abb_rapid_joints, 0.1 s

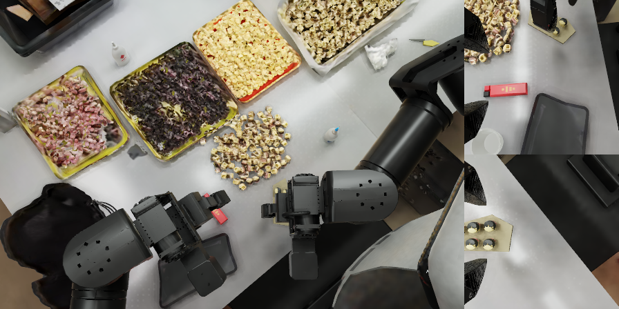R joints -45 -21 103 -117 51 51 85, 198 15 41, 0 0 -100, 62 79 -1, 64. L joints -29 53 -46 -106 -44 -55 -63, 307 146 106, -4 -31 -95, 11 94 -31, 58. Camera 228 150 961, 16 -13 -98, -63 -78 0
T_ROB_R: MoveAbsJ [-45.0,-21.3,103.2,-117.1,51.2,50.8,85.3], vmax, fine, tool0;
T_ROB_R: g_MoveTo 64.1;
T_ROB_L: MoveAbsJ [-29.4,53.3,-46.4,-105.8,-44.1,-54.9,-63.5], vmax, fine, tool0;
T_ROB_L: g_MoveTo 57.6;

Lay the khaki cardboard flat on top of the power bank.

T_ROB_R: MoveAbsJ [-44.9,-22.6,103.6,-118.6,52.3,52.2,85.6], vmax, fine, tool0;
T_ROB_R: g_MoveTo 65.0;
T_ROB_L: MoveAbsJ [-29.6,52.3,-47.1,-106.0,-44.5,-55.1,-64.5], vmax, fine, tool0;
T_ROB_L: g_MoveTo 58.3;
